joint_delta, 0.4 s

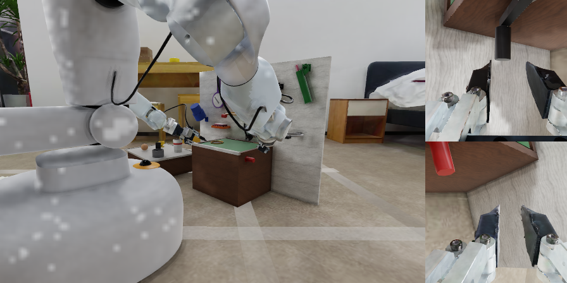R joints -59 29 -4 96 -12 9 -5, 501 -233 260, 73 52 -45, 60 -17 78, 18. L joints 25 -31 49 -86 8 0 -13, 549 220 197, 77 -43 -47, -55 -7 -83, 31. Camera -212 -768 448, 62 76 -18, 77 -63 0

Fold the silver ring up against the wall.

R470578515381433612707489 L501500500500501500499501
